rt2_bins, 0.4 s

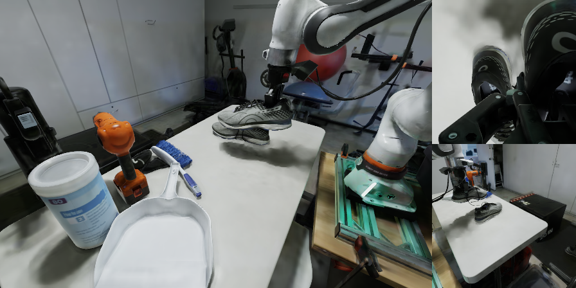R 418 84 194, 1 -8 -100, 11 99 -8, 21. Camera 299 748 451, 39 -74 -55, -87 -49 3

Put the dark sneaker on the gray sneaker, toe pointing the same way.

0 151 71 129 112 121 137 254
